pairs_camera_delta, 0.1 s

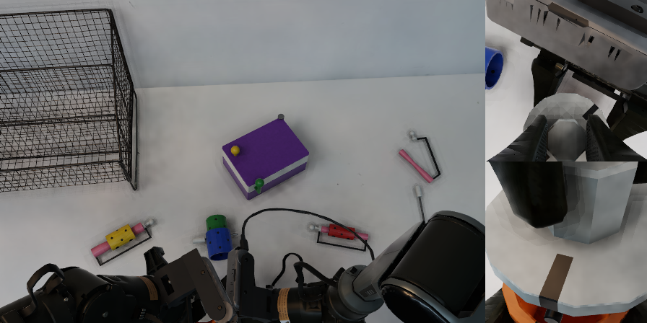R -60 240 727, -88 20 43, 4 -87 49, 53. L -58 195 653, 46 25 85, 42 79 -45, 21. Camera 783, 0 -49 -87

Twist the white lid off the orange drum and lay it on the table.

R: grip=-35 | L: position x=+0 y=+0 z=+0 grip=-21
